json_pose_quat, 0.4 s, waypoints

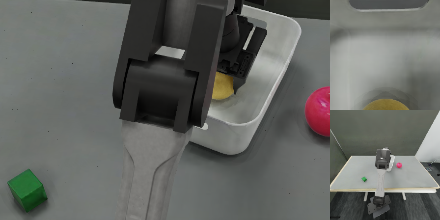R 428 -246 25, 30 -27 -92, -64 -77 1, 63. Camera -200 -9 690, 65 -15 -74, -22 -97 0
{"arm": {"position": [0.428, -0.246, 0.025], "rotation": [0.075, 0.920, -0.334, 0.192], "gripper": 0.063}}

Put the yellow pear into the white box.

{"arm": {"position": [0.428, -0.245, 0.027], "rotation": [0.074, 0.921, -0.330, 0.192], "gripper": 0.074}}
